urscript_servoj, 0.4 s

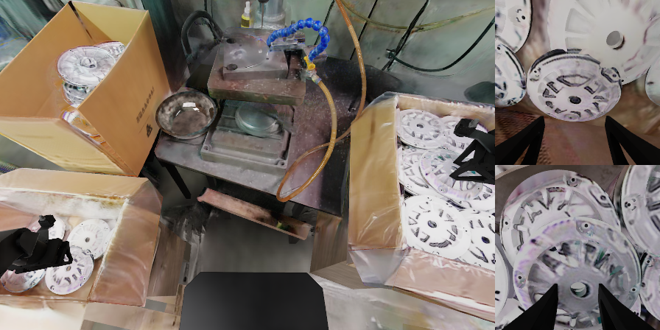R joints -15 62 17 -76 -51 58 62, 471 -464 219, 15 18 -97, 82 -57 2, 40. L joints -2 -46 -14 45 49 -13 -56, 294 580 -26, -14 3 -99, 19 -98 -6, 63. Torso joints 33. Base. Camera 218 25 668, 51 0 -86, 1 -100 0
servoj([-0.2561, 1.0795, 0.2935, -1.3331, -0.8825, 1.0187, 1.0850]) # right
rq_move(153) # right
servoj([-0.0388, -0.8106, -0.2358, 0.7899, 0.8483, -0.2259, -0.9778]) # left
rq_move(95) # left
set_torso([0.033])
set_base([0.000, 0.000, 0.0000])

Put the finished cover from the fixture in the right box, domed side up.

servoj([-0.2543, 1.0794, 0.2895, -1.3331, -0.8757, 1.0189, 1.0932]) # right
rq_move(91) # right
rq_move(92) # left
set_base([0.000, 0.000, -0.0002])
